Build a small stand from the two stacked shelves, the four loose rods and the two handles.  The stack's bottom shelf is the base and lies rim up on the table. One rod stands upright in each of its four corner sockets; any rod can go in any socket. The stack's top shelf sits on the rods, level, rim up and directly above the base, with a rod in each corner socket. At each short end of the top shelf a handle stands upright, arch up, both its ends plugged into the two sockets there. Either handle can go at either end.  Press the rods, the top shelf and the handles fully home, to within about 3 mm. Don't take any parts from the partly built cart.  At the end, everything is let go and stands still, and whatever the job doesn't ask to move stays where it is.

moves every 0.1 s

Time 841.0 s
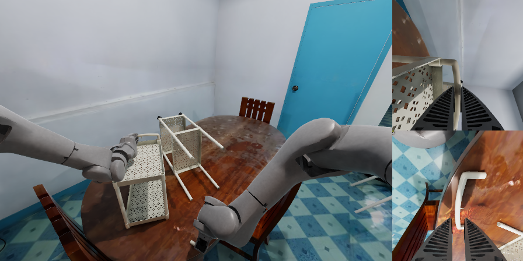C526 R520670362511585551411485544028e576550319 L421602437492516598493401515014e409516311 E500527

R502505502e504508498
R502505500
R501504501
R500504502
R500504502
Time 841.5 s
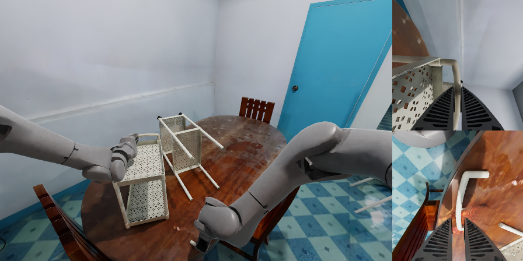C526 R521671362512585551412486545028e577552319 L421602437492516598493401515014e409516311 E500527

R500504502
R500504502
R500504503
R500504503
R500504502
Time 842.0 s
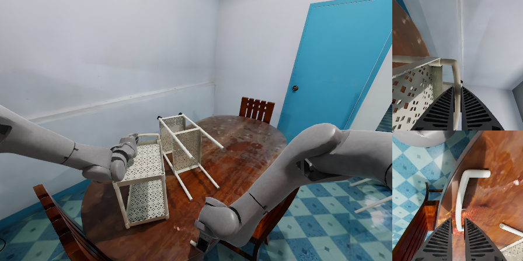C526 R521672363512585551412486545028e577553318 L421602437492516598493401515014e409516311 E500527

R500504502
R500504502
R500504502
R500504502
R500503502
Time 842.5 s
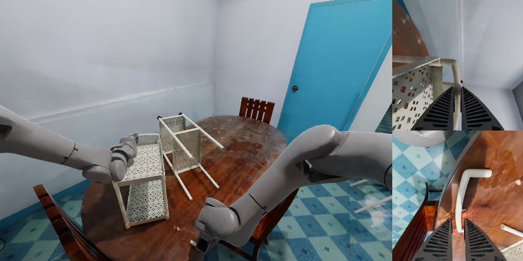C526 R521674364512585551412486544028e577554318 L421602437492516598493401515014e409516311 E500527

R500503502
R500504502e503507498
R500504502e503508498
R502505501
R501505501
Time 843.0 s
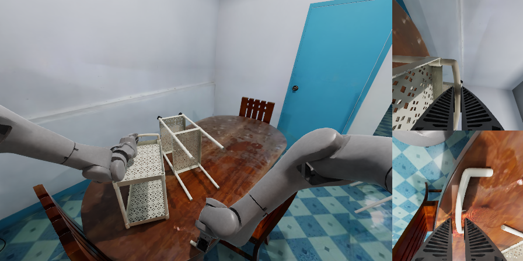C526 R521675364512585551412486544028e578555317 L421602437492516598493401515014e409516311 E500527

R500504502
R500503502
R499503503
R499503503
R499503503
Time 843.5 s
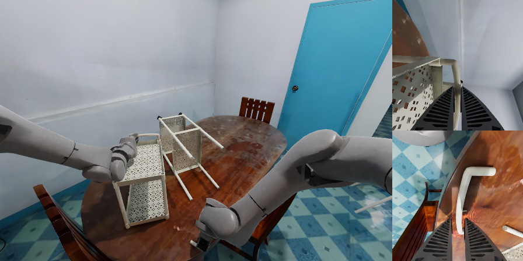C526 R522676365512586550412486545028e578556317 L421602437492516598493401515014e409516311 E500527

R499504503
R499504502
R500503502
R499503503
R499503503
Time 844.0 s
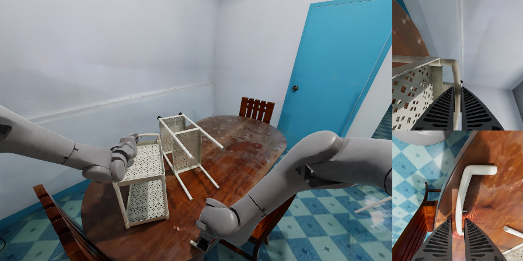C526 R522677366512585551412486545028e578557317 L421602437492516598493401515014e409516311 E500527

R499503501
R499503500
R499502501
R499502501
R499503501
R499503501
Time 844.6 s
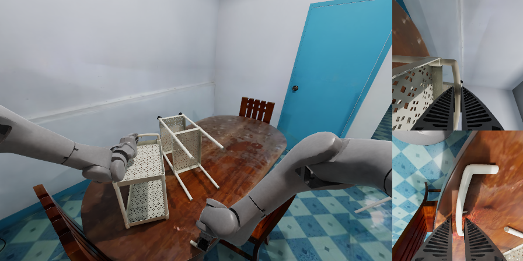C526 R522678366512585551412486545028e578557317 L421602437492516598493401515014e409516311 E500527

R499503500
R499503500
R500500500
hold
R500500500
hold
R500500501
R500500500
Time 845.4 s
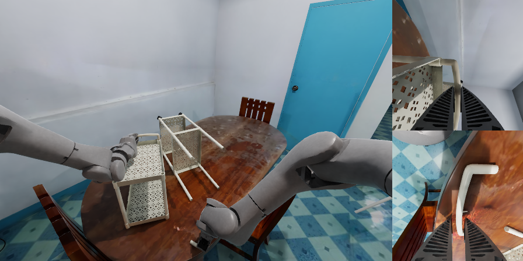C526 R522677366512586551412486545028e579557317 L421602437492516598493401515014e409516311 E500527

R500500500500500500473
R500501500500500500473
R500501501500500500488
R500501501500500500488
R500501501500500500488
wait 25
R500494500 L500502501
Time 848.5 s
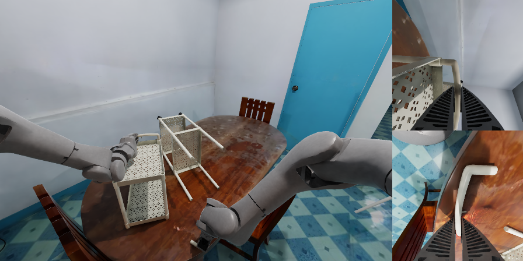C526 R522677366512585551412486544013e579557317 L421602437492516598493401515013e409516311 E500527

R500488500 L500503501
R495475499500504508490 L500506500
R491464499500507515490 L500509499
R486459498499512525490 L501511498
R482458497498515533490 L502513497
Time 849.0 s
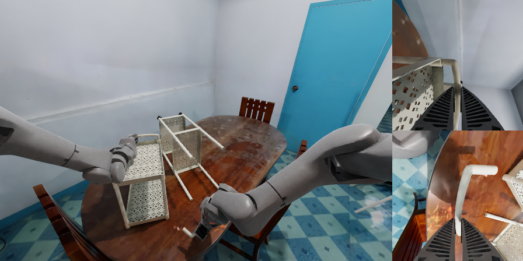C526 R514661366492586551423462552013e592553312 L420602437492514599494401514014e409518311 E500527

R485461493494517535490 L502514496
R487465489491517535490 L502514496
R485465488488516534490 L502513497
R485468485485515533490 L501511498
R484468486484515531490 L501508500
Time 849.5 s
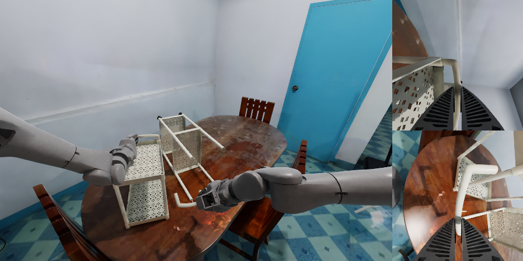C526 R503638364454577544474441576013e615560291 L420603436492513599494401513014e409518311 E500527

R483469486483515529490 L501505502
R481468488481515528490 L501504502498500499516
R479466489480516529490e509508480 L501503501499500499516
R479466493478517528490e506509484 L501503498499500499514
R479472489475517527490 L501501496
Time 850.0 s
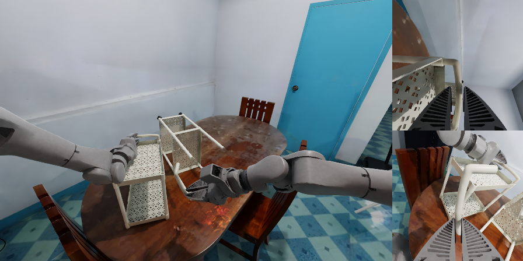C526 R491619359429560537523471593013e621563282 L421603436492515599493401515027e409517311 E500527

R478470493474517526490 L501497488
R477468496474517526490 L501493480
R476469498473518525490 L495483476500496498500
R475470498472518524490 L489473476500493497500
R472470499473517523490 L478463485500489493500
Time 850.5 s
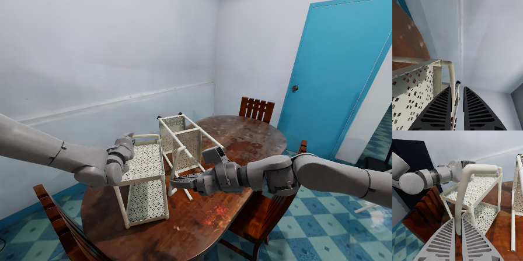C526 R480604357418544536550526583013e621565280 L420597427489516598491402515027e404512306 E500527

R470470500473516523490e487523501 L470458493500487489500
R467472500473516523490e482529502 L467457501500491485500
R465479498472516522490 L465461504500495482500
R460478500472517522490 L471466504501498484500
R456477502472518522490 L480472504502499487500
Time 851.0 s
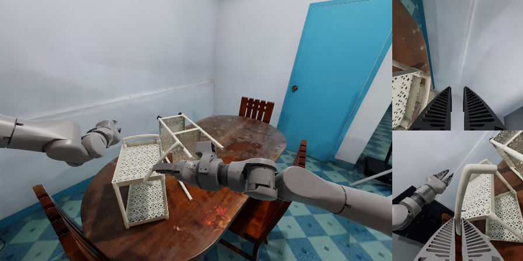C526 R463590359417530546549580535012e608581281 L404580425481523595464408514027e392502290 E500527

R451483505471521523490 L490484503502500493500
R447489508470523524490 L497492502
R448501509473523523490e411553484 L499498501
R453509513477522520490e408542476
R465517507483515514490 L501500502
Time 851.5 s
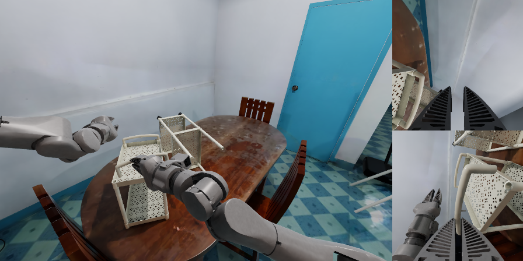C526 R442590366429527565520596482012e574602277 L402577425481522596461409513027e390502286 E500527

R476518503489509509490 L502500501
R490514502495504504490 L502500501
R496509501498502502490
R499504500
hold
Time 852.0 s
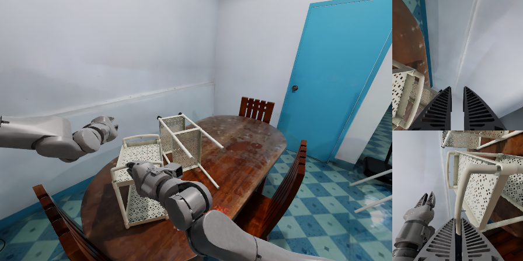C526 R438596367432528567514596474012e565605272 L402577425481522596461409513027e390502286 E500527

hold
hold
hold
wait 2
R499501501
R499502501500499500490
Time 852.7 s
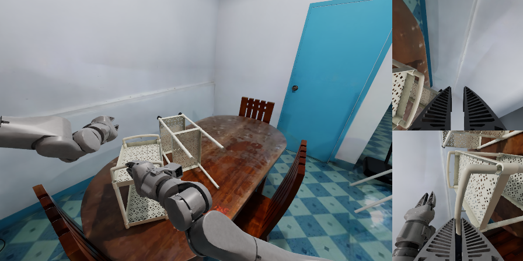C526 R438595367431527568513596475012e565605272 L402577425481522596460409513027e390502286 E500527

R500504500
R500504500500499500490
R500504501
R499505501500498500490
R499505500
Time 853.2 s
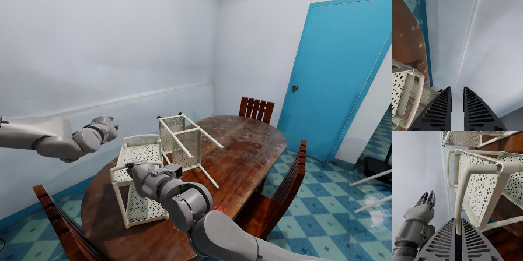C526 R437596367430526567513596475012e566605272 L402577425481522596460409513027e390502286 E500527

R500505501
R500505501
R500506500
R500506500
R500505500
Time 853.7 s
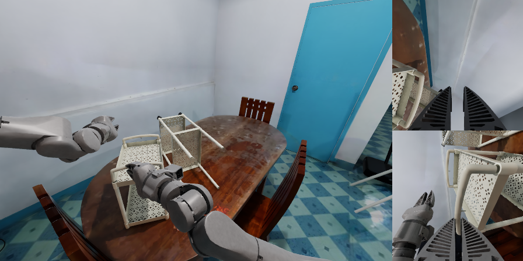C526 R437597367430526567513596476012e567605271 L402577425481522596460409513027e390502286 E500527

R499504501
R499504502
R499503502
R499502502
R499503502
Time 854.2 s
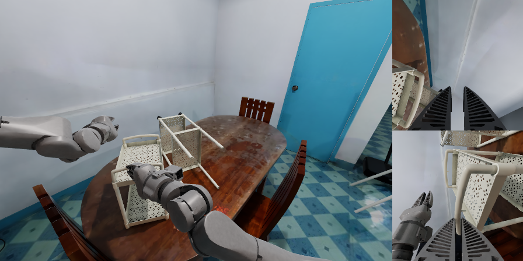C526 R437599367430527566513596475012e567605271 L402577425481522596460409513027e390502286 E500527

R499503501
R499503500
R500503500
R500503499
R499503499
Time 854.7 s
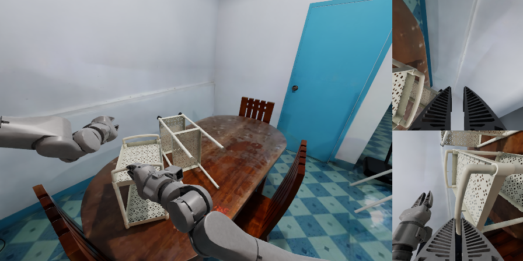C526 R437599368430526567513596475012e567605271 L402577425481522596460409513027e390502286 E500527

R499502500
hold
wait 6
R500501500502500501490
R501501499505500502490
R501503497506500502490
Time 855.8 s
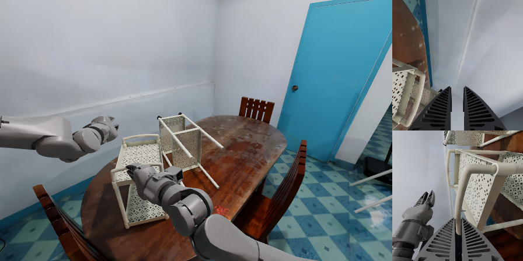C526 R437598367429522567511597480012e568606270 L402577425481522596460409513027e390502286 E500527

R501504497506500501490
R501505497507500501490
R501505496507500501490
R501507496505500501490
R501507497504500501490
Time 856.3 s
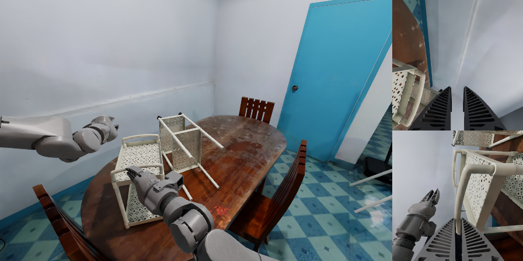C526 R437599366429512569508599490012e571607266 L402577425481522596460409513027e390502286 E500527

R501507498
R500508499
R500506499
R500505499
R500504499
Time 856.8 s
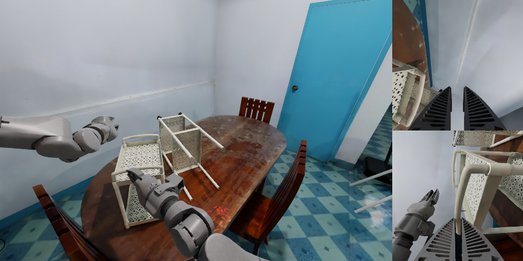C526 R438601366429511569508599492012e571607264 L402577425481522596460409513027e390502286 E500527

R500503499
R499503499
R499502499
R499502498
R499501498
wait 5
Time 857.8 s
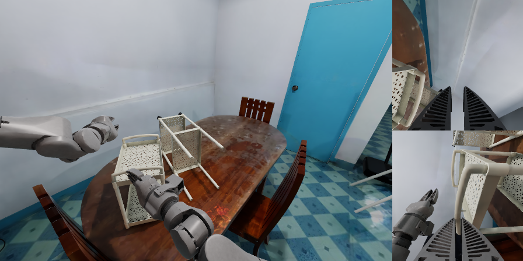C526 R438602366429512569508599492012e571607264 L402577425481522596460409513027e390502286 E500527

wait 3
R500501501500500500516
R500501501500500500516
R500501501500500500514
hold
hold
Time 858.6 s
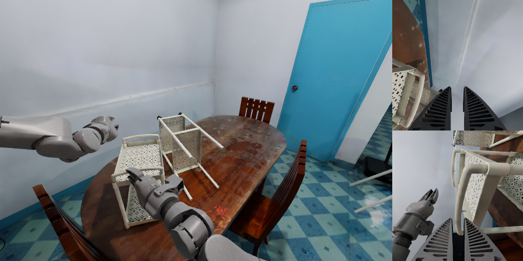C526 R437602366429512569508599492025e571607264 L402577425481522596460409513027e390502286 E500527

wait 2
R500501503
R499501505
R498500507
R498499509
R499499506500500500475
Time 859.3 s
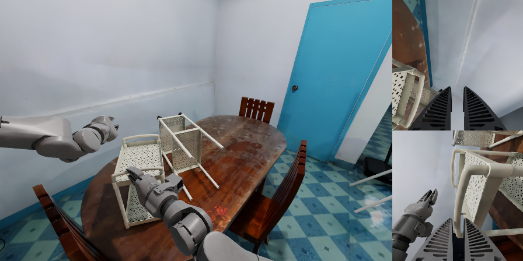C526 R437603368429512569508599492025e570607265 L402577425481522596460409513027e390502286 E500527

R500499503500500500475
R500500502499500500487
R500500502499500500487
R500499502500500500487
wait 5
R501502500
R502505500
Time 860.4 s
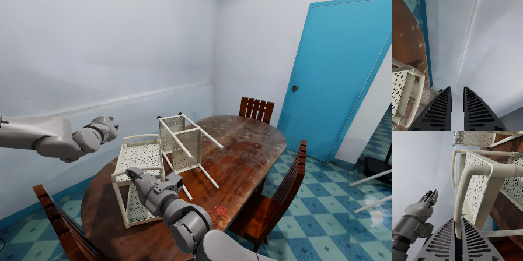C526 R437602368429512569508599492015e570607266 L402577425481522596460409513027e390502286 E500527

R502508499
R503511498
R503511497
R503513497
R502512498
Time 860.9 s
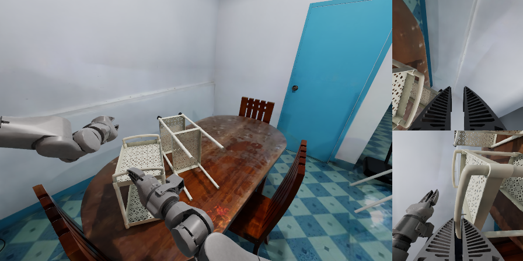C526 R438603368429509569507600493015e571607265 L402577425481522596460409513027e390502286 E500527

R501512498
R501512498
R501512498
R501512498
R501512498
R501512498
R501512498
R501514498
R501516497
R501518497
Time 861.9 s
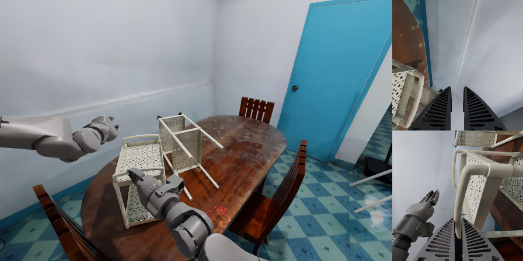C526 R438603368429508570506600494015e571607264 L402577425481522596460409513027e390502286 E500527

R501519496497500498490
R501518497497500498490
R501517497497500498490
R500513498497500498490
R499508500497500498490
R498503501497500498490
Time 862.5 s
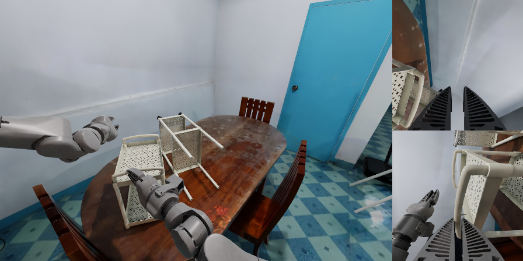C526 R437603368429509569506600494015e571607264 L402577425481522596460409513027e390502286 E500527

R498499503497500498490
R500497503
R501496502
R501496501
R501496501
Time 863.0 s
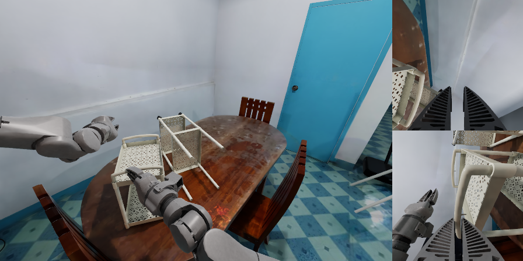C526 R437602368428512569509599491015e570607266 L402577425481522596460409513027e390502286 E500527

R501498501
R501498502
R501499502
R501499502
R502500501
R502500501
R502500501
R502500502
R502500502
R501501501e498502497
Re498502496
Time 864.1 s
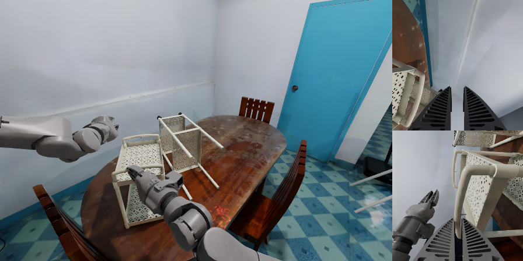C526 R437601369429512569508599491015e570607266 L402577425481522596460409513027e390502286 E500527

R499502499
R499502499
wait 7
R500503501499500500490
R500504502497500499490
R500507501496500499490
R500506500
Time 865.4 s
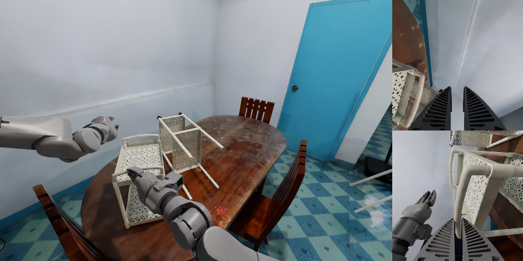C526 R437602369429515569509599489015e569607266 L402577425482522596460409513027e390502286 E500527

R500508499
R501510499
R501509498
R501508499
R500505500
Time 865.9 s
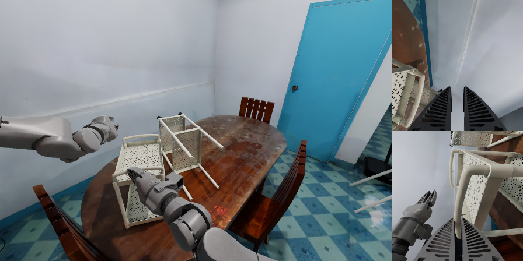C526 R437603369429514569508599489015e569607265 L402577425482522596460409513027e390502286 E500527

R499502500
R499503500
R500503500
R500504500
R500504500
R500504500
R500504500
R500504500
R500503500
R500503501498500500515
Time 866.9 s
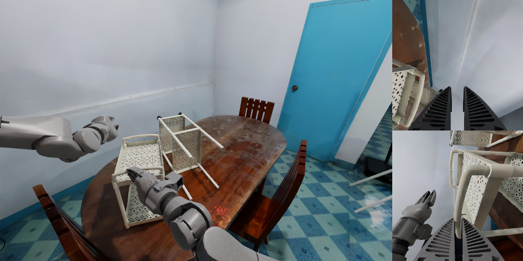C526 R437603369429514569509599489015e569607265 L402577425482522596460409513027e390502286 E500527

R500503501498500500515
R500503500499500499514
R500499501
R503496498
R507495495
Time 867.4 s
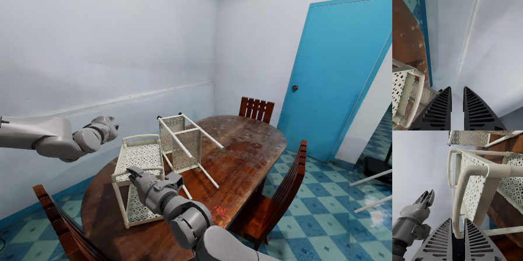C526 R437603368429516568510599487028e570607265 L402577425482522596460409513027e390502286 E500527

R514494488
R519495483
R521493481498501501500
R521491480497502502500
R519490483496501504500
